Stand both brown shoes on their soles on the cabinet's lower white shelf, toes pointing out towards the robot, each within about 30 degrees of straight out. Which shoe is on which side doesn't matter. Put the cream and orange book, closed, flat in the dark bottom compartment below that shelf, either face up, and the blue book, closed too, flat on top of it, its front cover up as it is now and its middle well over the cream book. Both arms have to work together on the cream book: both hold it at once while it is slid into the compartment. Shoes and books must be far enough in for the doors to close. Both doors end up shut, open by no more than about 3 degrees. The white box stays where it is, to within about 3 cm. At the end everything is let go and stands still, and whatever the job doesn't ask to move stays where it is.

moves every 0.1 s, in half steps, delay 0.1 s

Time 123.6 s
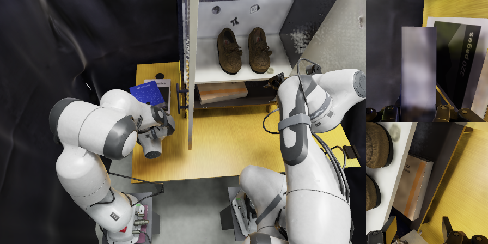C563 R587681372475582552537558427062e554634228 L450752408484534593510594467039e444619307

L504466501
L506442499
L506444499
L505454495
L502472493
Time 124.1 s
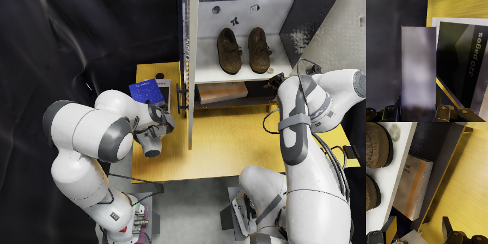C563 R587681372475582552537558427062e554634228 L451747409484533593509594468039e442618304

L500486494
L501496496
hold
hold
L502496501
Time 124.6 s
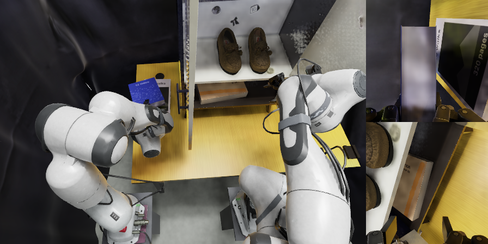C563 R587681372475582552537558427062e554634228 L450745408484533593510594468039e439616301

L504496501
L504496501
L504498501
L504500501
L504500501
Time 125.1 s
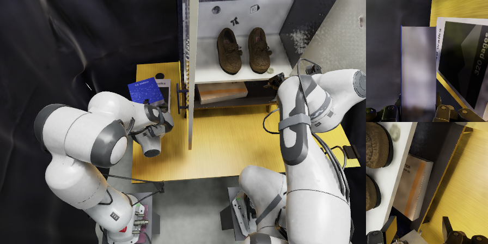C563 R587681372475582552537558427062e554634228 L450745408484533593511594469039e439616301

L504502501
L504502501
hold
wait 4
L494514475507500504490
L489526449514498507490
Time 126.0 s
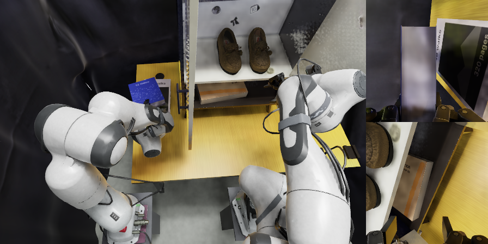C563 R587681372475582552537557427062e554634228 L451745408484533593510594469039e440616301

L483538424521498509490
L489538433518500506490
L500536424516498506490
L505526420515494509490
L509518411517490510490
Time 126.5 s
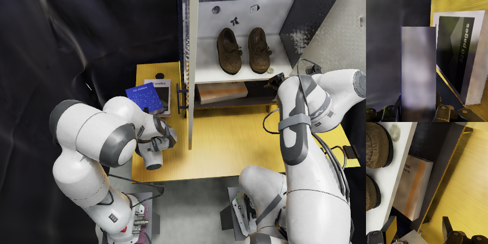C563 R587681372475582552537557427062e554634228 L449749397480525595505597476039e446618303

L509512430514494507490
L510510425512494507490
L509506421511492510490
L506504410511488512490
L507500428511492510490
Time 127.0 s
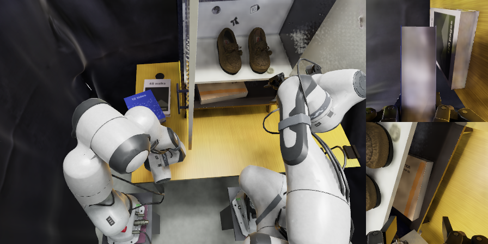C563 R587681372475582552537557427062e554634228 L452752383472519594502598481039e455621303

L511502427509494512490
L510502423509494512490
L511502413509492512490
L510500434509496512490
L519500434509500510490
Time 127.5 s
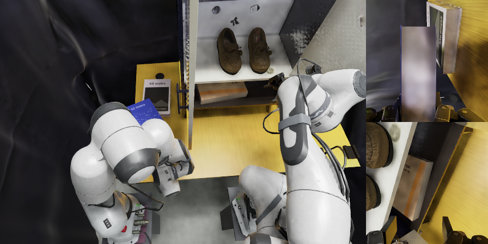C563 R587681372475582552537557427062e554634228 L455754368465516592498598482039e463623299

L522500433509500510490
L524502422511498510490
L520500439511500510490
L525502436511506510490
L529502433512508507490
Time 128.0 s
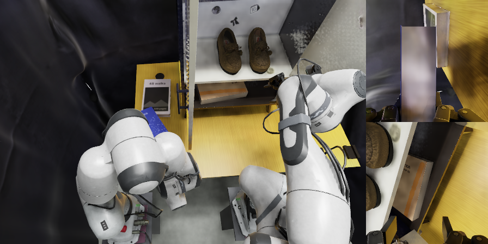C563 R587681372475582552537557427062e554634228 L460755354464515592495598482039e469626294

L530504422512508505490
L524500440512508505490
L530502439513512503490
L534502436515514501490
L537504427516516498490
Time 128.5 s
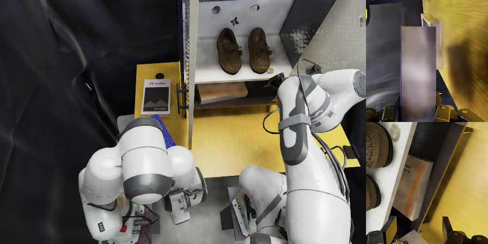C563 R587681372475582552537557427062e554634228 L466757342468514594493598483039e476629290

L529502441515514501490
L535504440516518498490e553546483
L538506439516520496490e555550480
L545508433517522494490
L532504447516518496490
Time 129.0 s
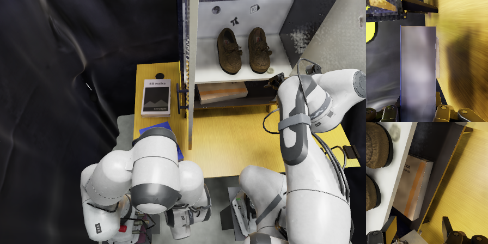C563 R587681372475582552537557427062e554634228 L475760331478512597493599486039e482634285

L538506445515522494490
L543506442517524492490
L552506437516528490490
L539502451515522492490
L548504451516526490490
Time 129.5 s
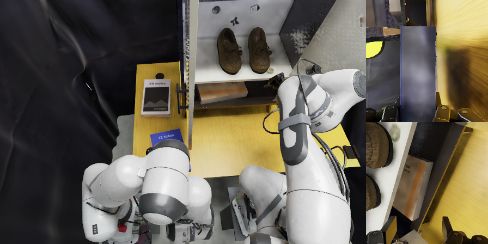C563 R587681372475582552537557427062e554634228 L484762320491510599496599490039e488640279

L554506453516530488490
L561506454517534485490
L573506453517538484490
L581504453517542484490
L571502464517538484490
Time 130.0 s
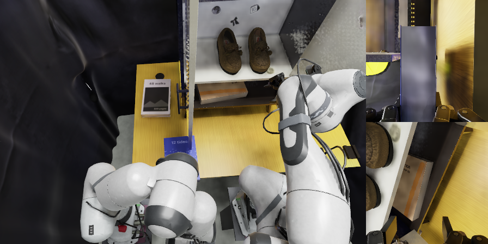C563 R587681372475582552537557427062e554634228 L496764311509506599501600494039e492645272

L578498474517538484490
L583492486518540481490
L573490494517534484490
L575484504518536483490
L578478514518536481490
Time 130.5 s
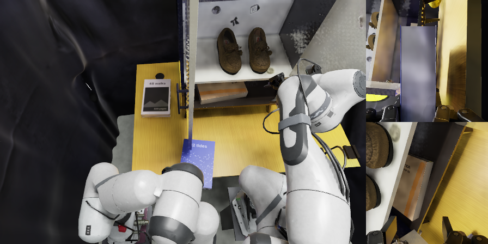C563 R587681372475582552537557427062e554634228 L511765307530499595508600498039e495650266

L574476517518536481490
L571470528518534483490
L569466536517534484490
L570462542517534484490
L563456552517532485490
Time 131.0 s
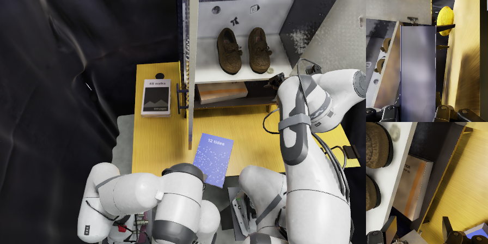C563 R587681372475582552537557427062e554634228 L526761312547489587516599504039e496651266

L556450558515530486490
L550446562514530488490
L531454544510524489490
L526450547508520492490
L523446552506518492490
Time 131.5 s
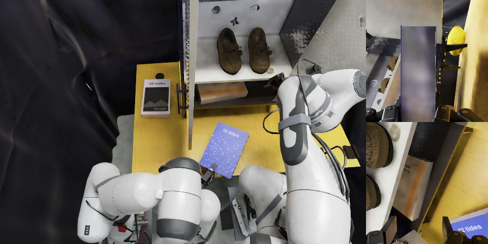C563 R587681372475582552537557427062e554634228 L538755323558480579521597509039e496651270

L528442563506518492490
L517452551505512495490
L511456561503508497490
L510458565
L514456575502506501490
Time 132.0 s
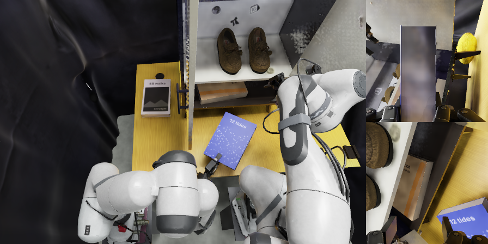C563 R587681372475582552537557427062e554634228 L544748333562474574525596513039e494647274

L509464562
L506462566501500504490
L505462571499496504490
L507460579498494507490
L505466563497494505490
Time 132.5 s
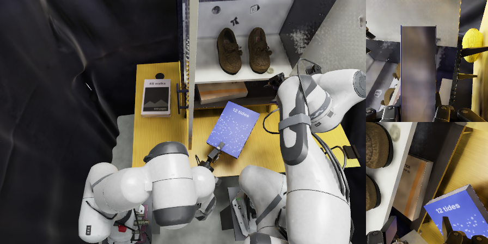C563 R587681372475582552537557427062e554634228 L547742345563474574523596514039e490643278

L505464571495490505490
L505466577496488507490
L507466587494484510490
L505472571496488507490
L502470576494484508490
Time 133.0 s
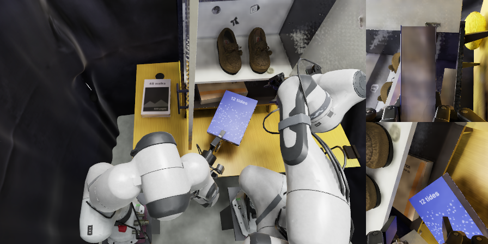C563 R587681372475582552537557427062e554634228 L548736359557478579517597514039e484636283

L501472580492480510490
L501472588488476511490
L498468599486470512490
L493466605484466512490
L490470593486470510490
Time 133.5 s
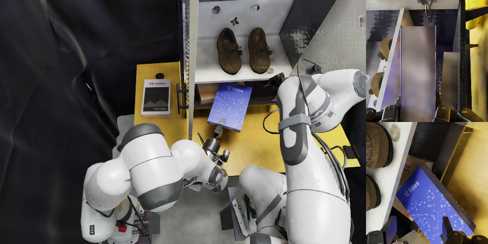C563 R587681372475582552537557427062e554634228 L549732373546487588509599510039e478631287

L490472591483468508490
L490474591480466509490
L494482574483472508490
L491476579481470507490
L486474584479468507490
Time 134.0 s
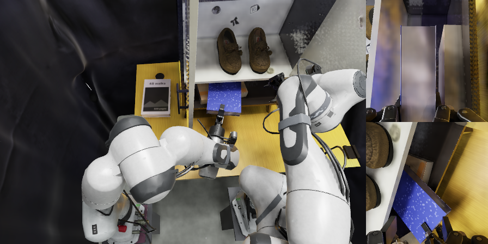C563 R587681372475582552537557427062e554634228 L548727388527500596502600499039e473627290

L486480569483474504490
L492502574495484503490
L494528576507494502490
L496540559509498502490
L502554551511502503490
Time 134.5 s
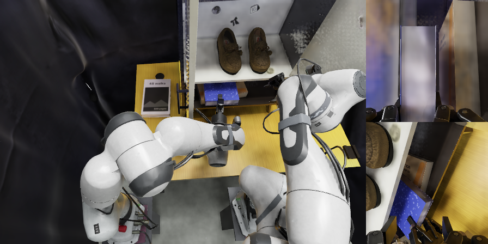C563 R587681372475582552537557427062e554634228 L545724400513508599501600492039e472627293

L510554547513504501490
L515542537512504499490
L514532532512504499490
L512520524510504498515
L509516518508504498515
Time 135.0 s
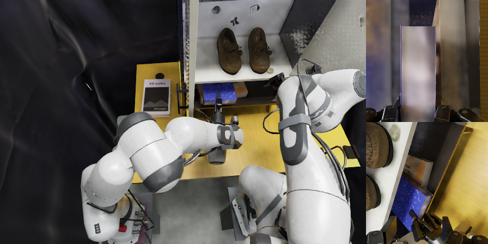C563 R587681372475582552537557427062e554634228 L545731405512505599499600495039e477632296

L506514517508504498515
L505518513506504499510
L503524512
L502528510
L500528510
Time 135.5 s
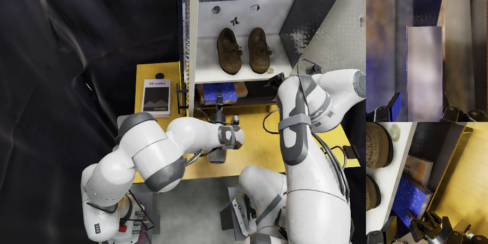C563 R587681372475582552537557427062e554634228 L546730406513502599500600498054e478633296

L500522510
L500512508
L499504504
L500506498
L501508469496504501500
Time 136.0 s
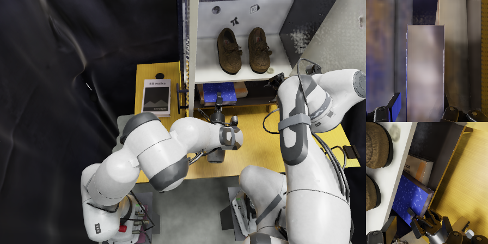C563 R587681372475582552537557427062e554634228 L546732408514500599500600500054e480636297

L501510444496506501500
L505510420496510501500
L506506402496510501500
L503498419498508500500
L496492443
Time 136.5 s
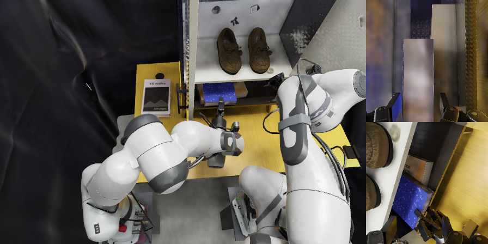C563 R587681372475582552537557427062e554634228 L549734400518501598500600499054e481635296

L487490466498502500460
L481490480498500500460
L479492483498498500460
L479492483498498500460
L479496483496498501463
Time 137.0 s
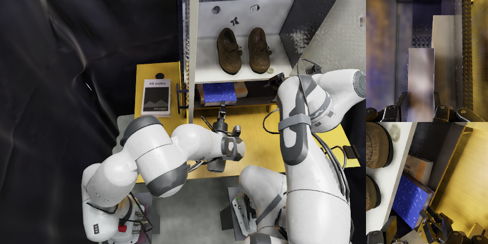C563 R587681372475582552537557427062e554634228 L550734397519501598500600499037e480634294

L482496484496498501463
L486494485498500500463
L491496488
L498496492
L501496498
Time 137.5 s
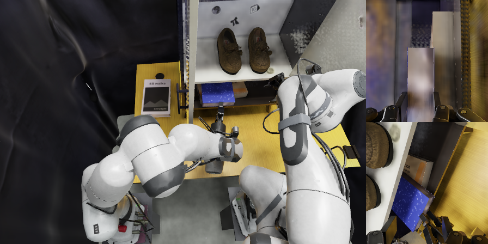C563 R587681372475582552537557427062e554634228 L547734395519502598500600498037e478633294

L504498501
L504498526500494500490
L503498547500490500490
L502498551500490500490
L503498563500488502490
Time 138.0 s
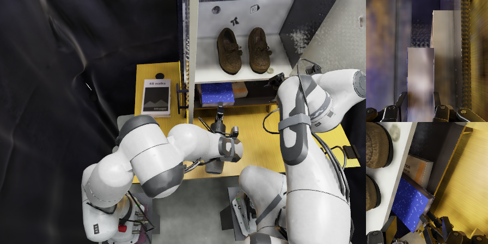C563 R587681372475582552537557427062e554634228 L547733395518503598500600497037e478632294

L503502569502488501490
L505502571502488501490
L509504568504490501490e521530534
L511504561504492501490
L512504555504494501490
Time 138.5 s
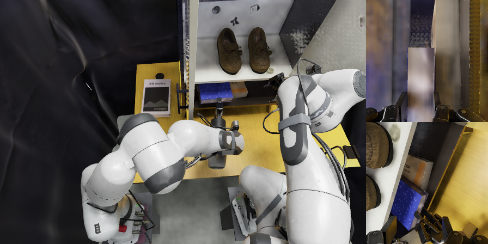C563 R587681372475582552537557427062e554634228 L546733401513503599501600496037e478633296

L513504550502494501490
L514502548502494501490
L514502548502494501490
L515502544502494501490
L514504538
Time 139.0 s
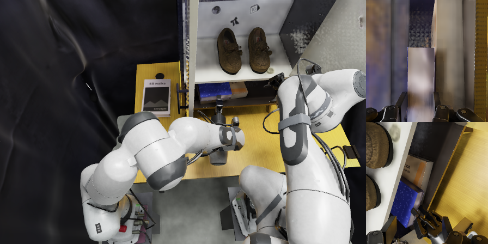C563 R587681372475582552537557427062e554634228 L545733405510503599501600496037e479635298

L515504533
L514504530
L514504530
L513504528
L513502526
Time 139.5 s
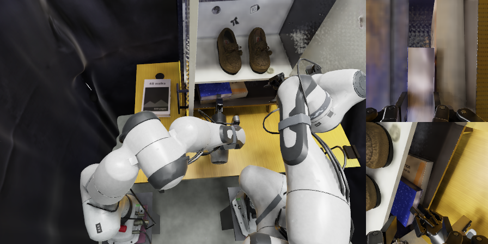C563 R587681372475582552537557427062e554634228 L546733407509503600501600496037e480636299

L511502518
L507502511
L505500503
hold
hold
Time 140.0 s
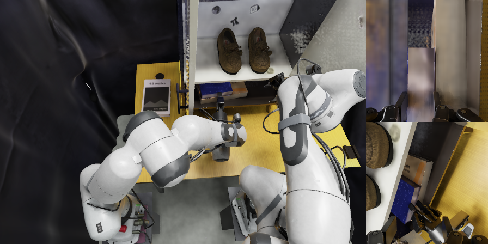C563 R587681372475582552537557427062e554634228 L547733410508503600501600497037e481638300

hold
L500498498502502501518
L500498498502502501518
L500498498502502501518
L500502498500502500511
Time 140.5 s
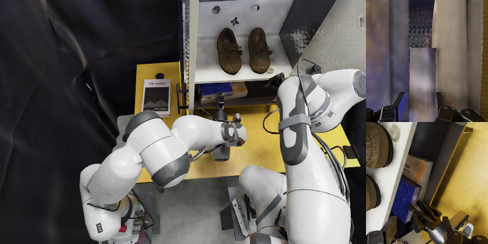C563 R587681372475582552537557427062e554634228 L547733410508502600500600498048e481638300

L499508496
L499510494
L499510494
L497508495
L497508495
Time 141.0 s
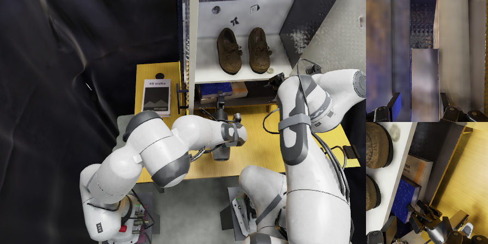C563 R587681372475582552537557427062e554634228 L547732410508501600500600499054e481638300

L497506495
L499504496
L499502496
L503502497495488497500
L509502496491476496500
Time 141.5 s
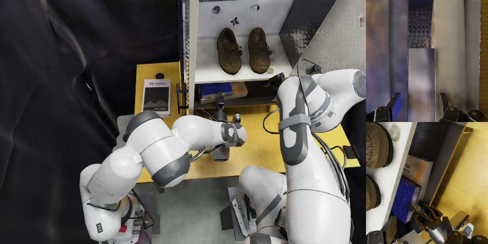C563 R587681372475582552537557427062e554634228 L547734410508502600500600498054e481638300

L513500503491468498500
L520498514494468500500
L517500518499474502500
L510504522501482504500
L504508524501488504500
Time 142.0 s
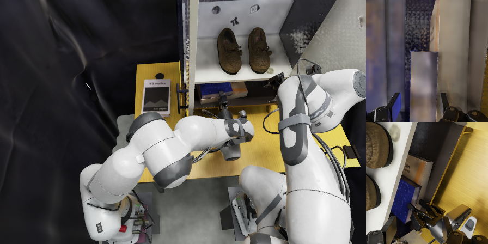C563 R587681372475582552537557427062e554634228 L549733410496507600504600493054e483640300

L500506525501490504500
L498502525501490504500
L498500523501492504500
L499500521501492504500
L499500521501492504500
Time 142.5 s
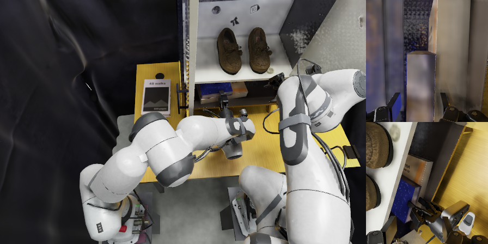C563 R587681372475582552537557427062e554634228 L549734412494507600503600493054e484642301

L499500521501492504500
L499500521501492504500
L499500521501492504500
L497500521501492504500
L497500521501492504500
L497500521501492504500
L497500521501492504500
L497500521501492504500
L497500528502492501500
L498500533502492501500
L498500540502492501500
L497500544501492504500
L495500547501494504500
L495500545501494504500
L496500540501494504500
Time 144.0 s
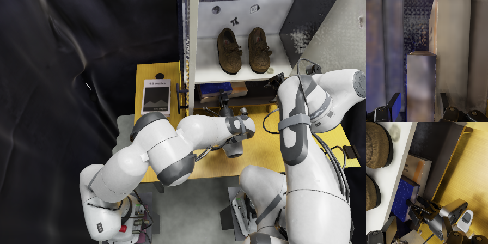C563 R587681372475582552537557427062e554634228 L549734414493506600503600494054e485643302

L497502536501494504500
L496502532501496504500
L497502530
L497502530
L497502530
L497502530
L497504530
R482506476495498505500 L497502505
R465512451490498511500 L498500482501500504500
R449516428485496514500 L500498457501502504500
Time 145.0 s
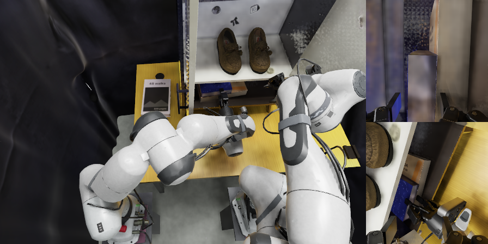C563 R586681372474582551537557426062e554634228 L549733415493506600503600494054e485643302

R454512431487498514500 L499496455
R457512420485496516500 L500484434502508501500
R459516409482494519500 L497470422502512501500
R461518401481494521500 L493462413502514501500
R468520397480492526495 L484444409497520503500
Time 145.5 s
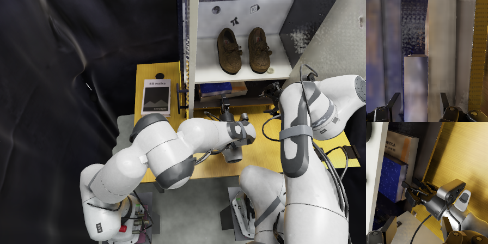C563 R579684360465583542533553422062e553639223 L551735406498507600502600493054e483640299

R474522397478492526495 L475432409491524506500
R482522402478492526495 L469426415487526507500
R489522406476492527494 L464426414483528508500
R496522408476494527495 L465426410484528510500
R500522409476494529500e483498508 L466428403485528514500
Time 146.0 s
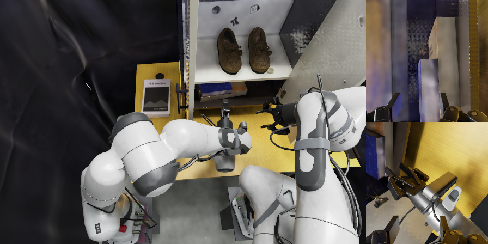C563 R575688345449581529530548418053e554643219 L551727392513513598498599487054e472628293

R501516430481496521500e482496511 L471442418488522511500
R503518431481498521494 L473446418490524511491
R505520429479496524494 L475448416491526513491
R507524422478496526500 L477446409491528513494
R507518436483496523500 L479452425494522510500
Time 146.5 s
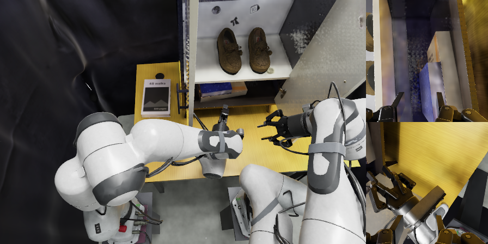C563 R575692332438576519524542413045e553643220 L548719378528522593490597480045e455617287

R510518440483498523495 L478446421494524510494
R513520437482498525495 L477446417495526512494
R516524432481498530500 L477444409495528512494
R515518443483498525500 L477450425496524509500
R518520448486500526494 L475448424496526509493
